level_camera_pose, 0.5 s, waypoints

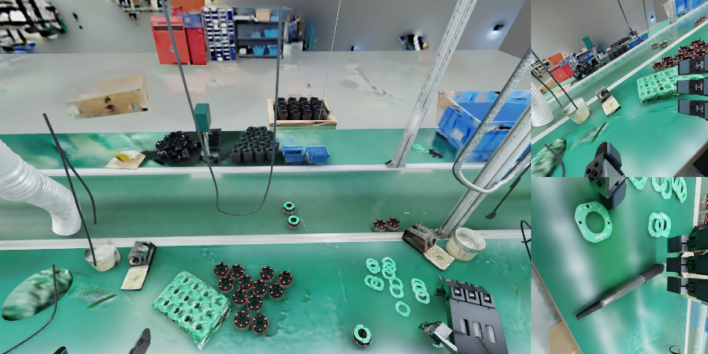R 496 791 283, 10 98 15, -83 17 -54, 97, tips -114 -48 141, -146 -156 135, -122 -179 135, -95 -196 128. L -408 675 176, -30 35 89, 95 3 31, 114, tips -111 41 144, -161 174 130, -136 197 130, -109 215 122. Base. Camera 816, 0 66 75, 100 0 0
R624698321510598515417517446097t500500500i500500500m500500500r500500500 L398669294470535589595503531114t500500500i500500500m500500500r500500500 B500500500

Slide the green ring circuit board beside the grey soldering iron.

R625698319510598515417517446096r500499500 Lm500499500
